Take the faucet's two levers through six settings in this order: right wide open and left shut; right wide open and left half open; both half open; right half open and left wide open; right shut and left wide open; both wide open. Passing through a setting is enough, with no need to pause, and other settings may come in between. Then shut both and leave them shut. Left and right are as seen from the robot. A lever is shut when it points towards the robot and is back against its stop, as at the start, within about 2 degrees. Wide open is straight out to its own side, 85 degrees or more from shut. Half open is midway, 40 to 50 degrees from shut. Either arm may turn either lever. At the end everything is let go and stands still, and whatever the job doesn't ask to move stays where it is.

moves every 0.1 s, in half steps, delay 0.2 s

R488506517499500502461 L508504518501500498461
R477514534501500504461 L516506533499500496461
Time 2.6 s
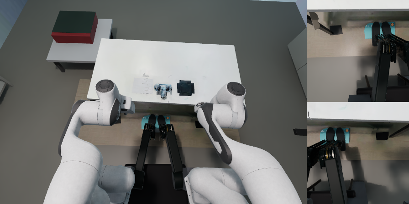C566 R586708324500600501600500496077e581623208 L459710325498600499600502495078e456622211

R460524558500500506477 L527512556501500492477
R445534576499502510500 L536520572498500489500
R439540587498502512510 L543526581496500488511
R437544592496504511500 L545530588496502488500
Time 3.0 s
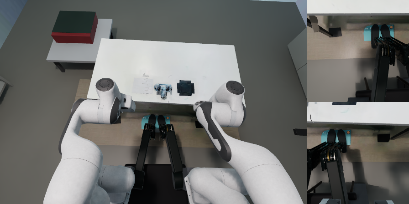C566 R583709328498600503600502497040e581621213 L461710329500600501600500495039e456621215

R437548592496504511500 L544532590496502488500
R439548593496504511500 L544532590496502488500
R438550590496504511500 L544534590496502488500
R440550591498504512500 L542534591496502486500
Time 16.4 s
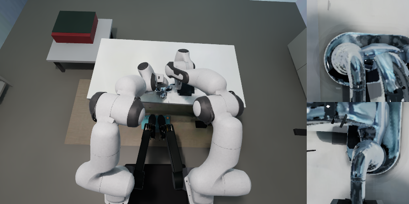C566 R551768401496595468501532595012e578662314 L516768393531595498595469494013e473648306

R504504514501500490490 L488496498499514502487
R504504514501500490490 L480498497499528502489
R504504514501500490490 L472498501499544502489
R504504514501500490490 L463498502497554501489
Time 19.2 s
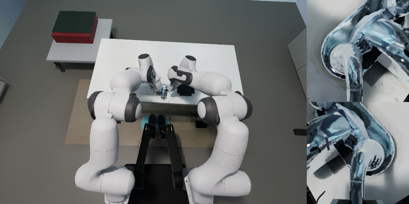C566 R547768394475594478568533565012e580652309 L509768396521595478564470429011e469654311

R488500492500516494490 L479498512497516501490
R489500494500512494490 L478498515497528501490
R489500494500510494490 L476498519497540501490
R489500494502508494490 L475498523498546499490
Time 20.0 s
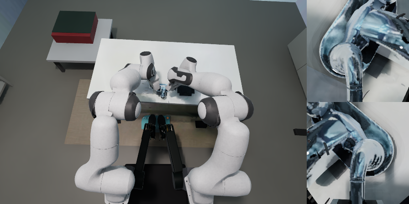C566 R546768393473594480573533559012e580651308 L507768399513595472540469414011e468659314

R491500495500506494490 L480498531500552500490
R491500495500506494490 L482498532499552502490
R491500495500506494490 L484498526499538502490
R491500495500506494490 L486498527499538502490
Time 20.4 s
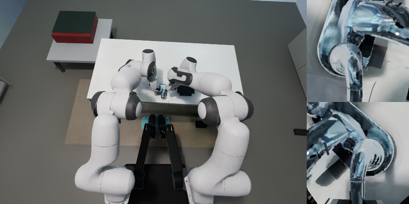C566 R546768393473594480573533559012e580651308 L506768401506595470517469406011e469663316

R491500495500506494490 L487498529499542502490
R491500495500506494490 L489498526499534502490
R491500495500506494490 L489498526501530503490
R491500495500506494490 L491498524501530503490
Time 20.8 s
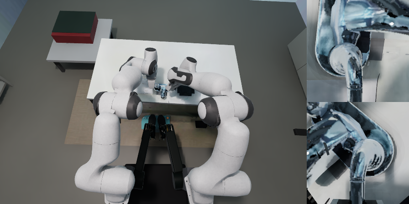C566 R546768393473594480573533559012e580651308 L505768403501595468499468405011e470666317

R491500495500506494490 L490498522501522503490
R491500495500506494490 L491498520501516503490
R491500495500506494490 L490498517503508503490
R491500495500506494490 L490498516503506503490
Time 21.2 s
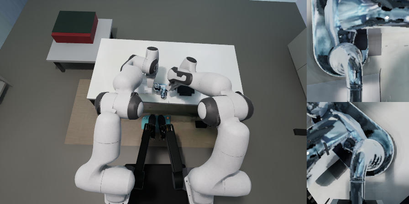C566 R546768393473594480573533559012e580651308 L505768404498595468489468406011e470668318

R491500495500506494490 L490498516503504503490
R491500495500506494490 L490498516
R491500495500506494490 L490498516
R491500495500506494490 L490498516
R484500492500524494490 L490498516
R479500488500540494490 L490498516
R472500488500554494490 L490498516
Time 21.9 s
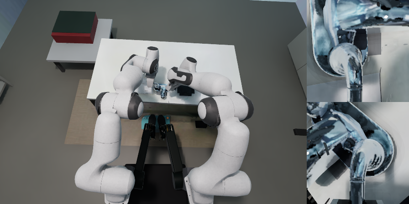C566 R546768393473594480574534559012e580651308 L505768404498595468488468406011e470669318

R470500489501560492490 L490498516
R467500490501562492490 L490498516
R469500493503562492490 L490498516
R467500497503562492490 L490498516
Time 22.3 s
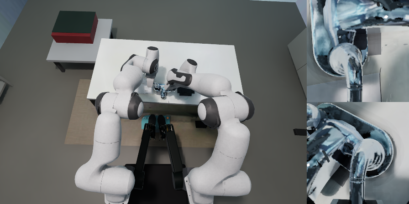C566 R543768392469594486586534537012e579648306 L505768404498595468488467406011e470669318

R467500499502562494490 L490498516
R470500500502556494490 L490498516
R471500503502550494490 L490498516
R475500504502542494490 L490498516
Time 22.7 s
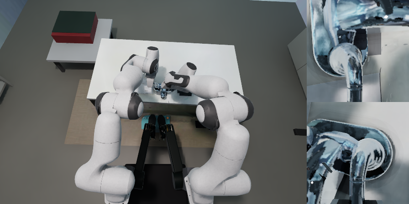C566 R540768391467594495594533511012e576646304 L505768404498595468488467406011e470669318

R477500505502538494490 L490498516
R480500503502532494490 L490498516
R482500504502528494490 L490498516
R483500505502522494490 L490498516
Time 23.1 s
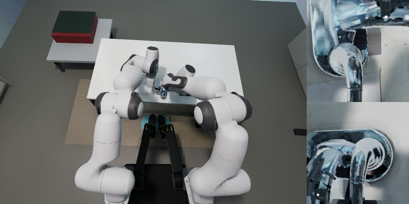C566 R538768391467594500594533495012e574645303 L505768404498595468488467406011e470669318

R485500505501518496490 L490498516
R483500505501518496490 L490498516
R483500505499518496490 L490498516
R493500502499502496490 L490498516
